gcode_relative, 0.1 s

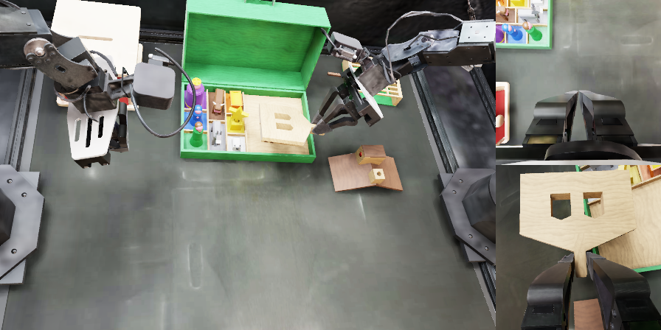R 137 -90 113, -24 65 -72, 89 -15 -43, 12. L 67 236 154, 0 -38 -93, -100 0 0, 0. Camera -260 191 700, 46 -21 -86, -10 -98 19

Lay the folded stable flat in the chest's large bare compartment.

T1 G91 G1 X7.9 Y-3.5 Z-6.4 A0.2 B-3.7 C1.0 S0.0
